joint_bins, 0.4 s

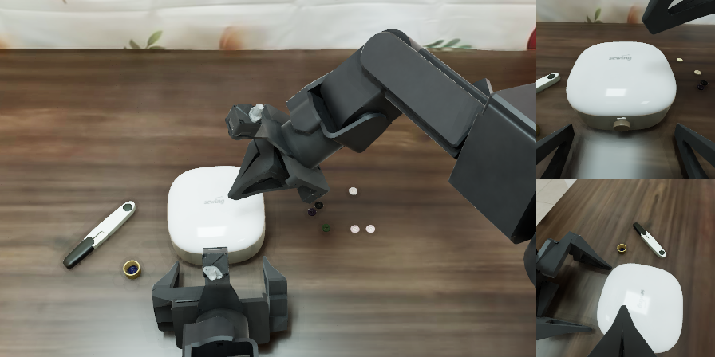R joints -68 11 80 -42 -31 74 -2, 493 19 105, -25 73 -64, 95 31 -2, 0. L joints 19 -10 -67 91 22 70 -23, 433 41 27, 91 6 -40, 7 -100 0, 99. Camera 103 -14 770, 52 0 -85, 0 -100 0

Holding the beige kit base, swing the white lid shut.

123 128 144 128 120 123 120 0 120 129 130 134 109 128 116 255
